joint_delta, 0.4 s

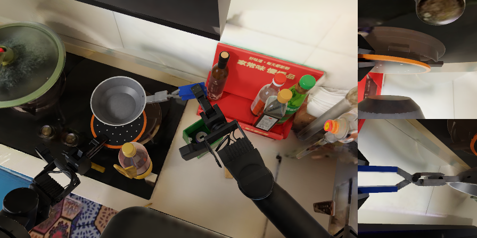R joints 150 -156 -113 -90 70 14 3, 508 90 206, 71 69 -13, -12 29 95, 36. L joints 38 28 9 -90 107 22 -23, 309 352 55, 92 -29 -25, 24 -7 97, 11. Camera 148 22 886, 36 13 -93, 34 -94 0

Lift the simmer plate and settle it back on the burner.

R500500500500500500500464 L510498503522485505382489
